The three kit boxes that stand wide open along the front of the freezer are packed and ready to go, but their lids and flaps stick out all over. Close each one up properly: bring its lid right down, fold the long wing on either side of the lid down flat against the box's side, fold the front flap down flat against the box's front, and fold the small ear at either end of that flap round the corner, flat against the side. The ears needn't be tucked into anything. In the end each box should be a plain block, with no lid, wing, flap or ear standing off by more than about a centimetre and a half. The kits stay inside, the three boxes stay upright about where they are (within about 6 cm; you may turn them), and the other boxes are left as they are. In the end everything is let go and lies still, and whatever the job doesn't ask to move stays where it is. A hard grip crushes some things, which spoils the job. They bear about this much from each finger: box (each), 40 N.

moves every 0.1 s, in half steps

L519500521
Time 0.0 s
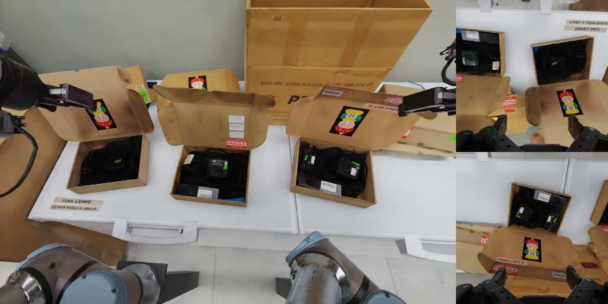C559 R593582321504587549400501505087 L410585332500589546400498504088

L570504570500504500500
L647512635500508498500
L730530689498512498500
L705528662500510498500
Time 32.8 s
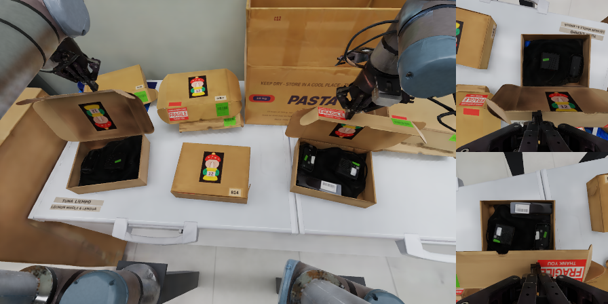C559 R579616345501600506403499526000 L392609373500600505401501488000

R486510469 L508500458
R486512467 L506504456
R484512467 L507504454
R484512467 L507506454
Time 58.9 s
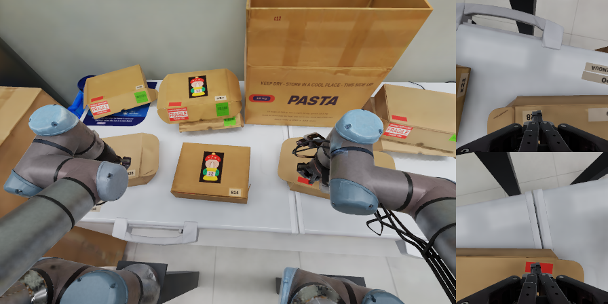C559 R561661315501600505403500524000 L401661325498600506401499488000

R484510529 L521508525
R480510537498502500500 L524510531
R478510541 L528510536496500498500
R478510543 L530510536
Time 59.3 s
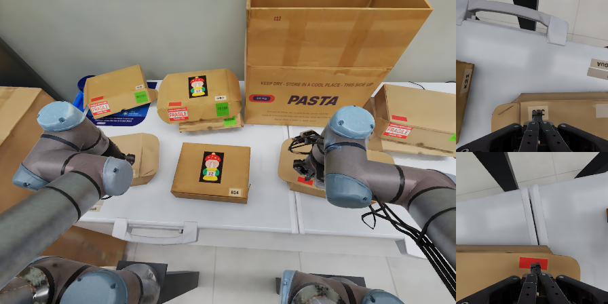C559 R559662319501600505403500525000 L403662328499600505401500488000

R478512543496502502500 L530510538496498498500
R477512545 L530510538
R482508535 L522508529
R482508535 L522508529498498500500
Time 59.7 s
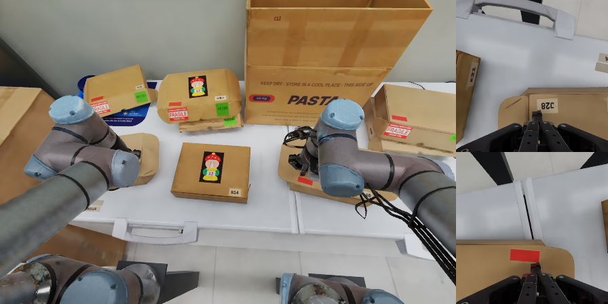C559 R556663324501600503403500526000 L407663332500600503401500487000

R480508535 L524508529
R478510537498500500500 L526508532496498500500
R478510541 L528510536
R478512543496500500500 L528510538
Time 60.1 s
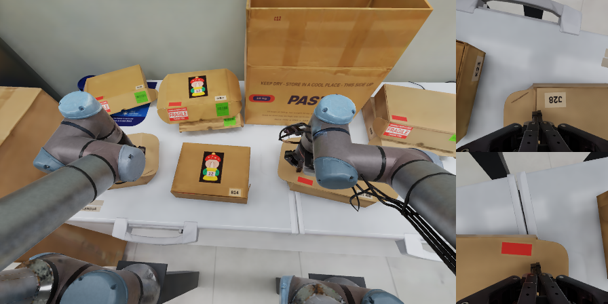C559 R554665328501600503403500526000 L410665336500600502401500487000

R478512543 L528510538496500498500
R478512543 L530510538
R476512543496502502500 L530510538496498498500
R482508535 L522508529
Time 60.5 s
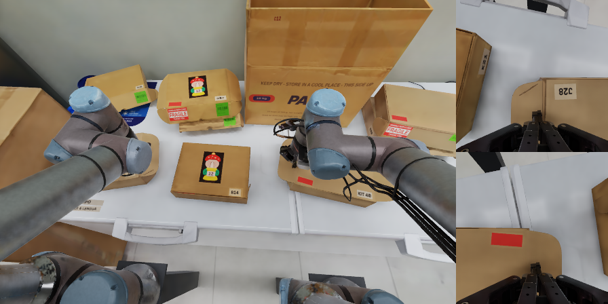C559 R551666333501600501403500526000 L413666340500600501401500486000

R487518525498502498500 L517518521498498502500
R489528515496500494500 L511528513498500506500
R494536508496500492500 L508536506497500510500
R496542506497500490500 L506544504497500512500
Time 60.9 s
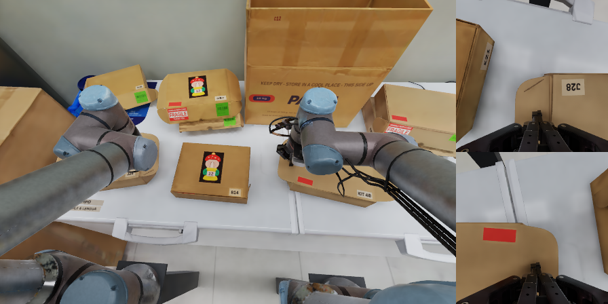C559 R550669335502600500404502526000 L415669342498600500401498486000

R496546504497500488500 L504548500497500512500
R496548502497500488500 L504550500497500514500
R496550502497500486500 L504550500497500514500
R498542500497500490500 L504540500499500512500
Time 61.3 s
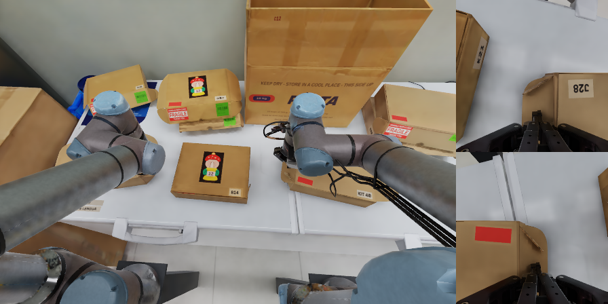C559 R550674336508600499404508526000 L415674343493600499401493486000

R510532497495500482500 L490530497497500520500
R524524493491500473500 L476522497496500528500
R533516490490500467500 L466516494496500534500
R528510494492500471500 L470510494496500530500
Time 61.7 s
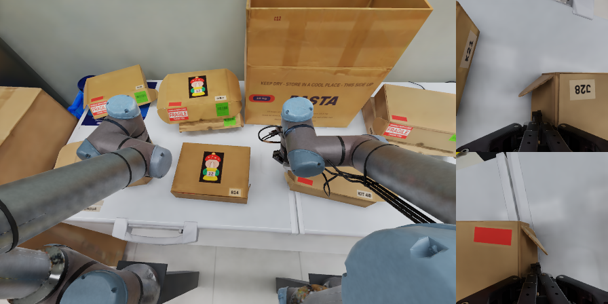C559 R552678335517598496405518526000 L413677342483598497403483486000

R518506495493500478500 L478506497497500524500
R497460486500500500500 L501462484500500498500
R478418473507500522500 L520418471503500476500
R463390442512500539500 L530390438504500460500
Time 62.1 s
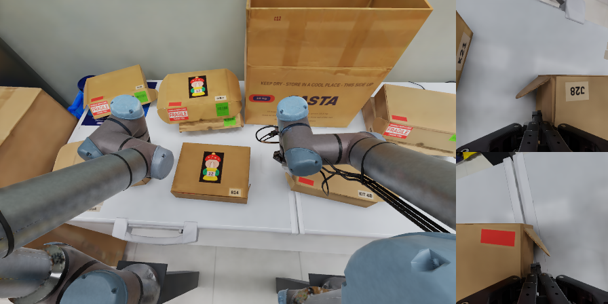C559 R552674333519598495405520526000 L412674340481598497403480486000

R453378411513500549500 L533374408507500448500
R459412412512500539500 L527410407506500458500
R466450420508500529500 L521448417504500470500
R476486437505500516500 L516484435503500484500
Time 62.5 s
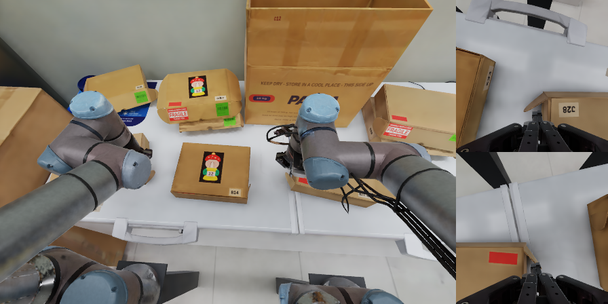C559 R547662324503600500404503526000 L416662331498600500401498486000

R481508449502500508500 L511506449500500492500
R486514463 L508512462
R488518467 L508518468
R488520467 L508520468
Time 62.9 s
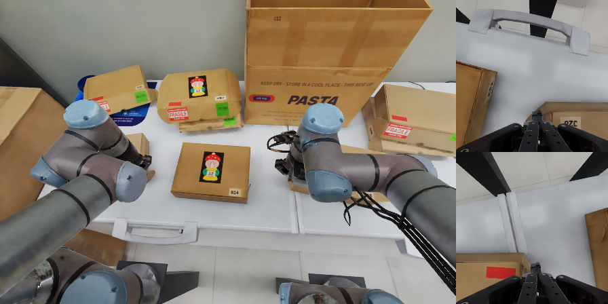C559 R545664318500600500404500526000 L417663325500600500401500486000

R488524465 L508524466
R488526463 L508526464
R490522469 L506520470
R493528478 L505526480
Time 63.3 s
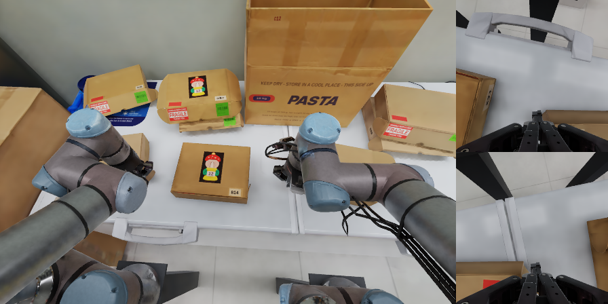C559 R544667314500600500404500526000 L418666321500600500401500486000

R495534488 L503532488
R496540494 L502540494
R496546498 L502546498
R498548500 L502548500
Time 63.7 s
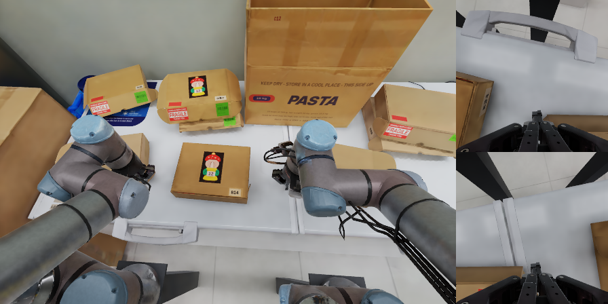C559 R544671313500600501404500526000 L418671320500600500401500486000

R498550500 L502550500
R498538500 L502538500
R503528510498500496500 L499528512500500506500
R507520522497500490500 L497520522499500510500
